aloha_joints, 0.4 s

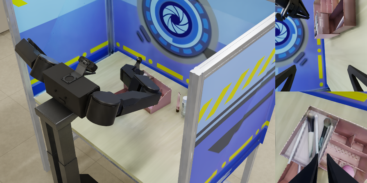R joints -65 -6 87 -64 -71 -53 43, 567 130 158, 60 18 -78, 30 -95 2, 16. L joints 49 -70 -112 87 -17 49 3, 394 350 129, 83 -53 -19, -19 6 -98, 97. Camera -744 -1095 1513, 57 53 -63, 69 -73 0
[0.850, -1.223, -1.958, 1.523, -0.295, 0.861, 0.049, 0.97, -1.131, -0.110, 1.522, -1.123, -1.235, -0.925, 0.747, 0.16]

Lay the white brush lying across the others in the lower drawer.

[0.850, -1.223, -1.958, 1.523, -0.295, 0.861, 0.049, 0.97, -1.115, -0.131, 1.508, -1.083, -1.246, -0.895, 0.733, 0.15]
